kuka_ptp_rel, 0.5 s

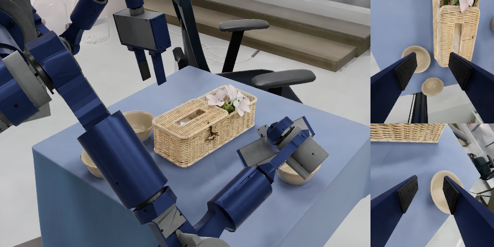R joints -68 53 75 -92 69 66 -72, 552 -255 89, 47 56 -68, 88 -25 40, 43. L joints -121 -127 133 -97 7 132 -63, 402 62 194, 15 -12 -98, 24 -96 15, 55. Camera -56 -904 715, 42 74 -53, 87 -50 0

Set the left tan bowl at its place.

R: GRIP(42.3)
L: PTP_REL {A1 1.90, A2 2.44, A3 -5.65, A4 -4.18, A5 -4.00, A6 1.35, A7 3.88}
L: GRIP(53.4)
